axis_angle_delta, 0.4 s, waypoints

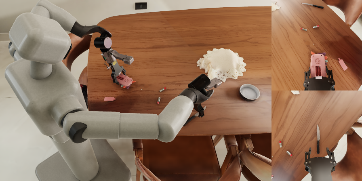R 564 -313 87, 18 0 -98, -3 -100 0, 69. L 409 125 42, 13 -38 -92, -94 -33 0, 67. Camera -85 -644 1162, 37 46 -81, 78 -62 0

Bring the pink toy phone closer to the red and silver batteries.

right position: 0.0 0.0 0.0; rotation: 0.05 -1.00 0.07 0.1; gripper: 7.0
left position: 0.1 -3.7 0.1; rotation: -0.01 -0.02 -1.00 26.0; gripper: 5.6
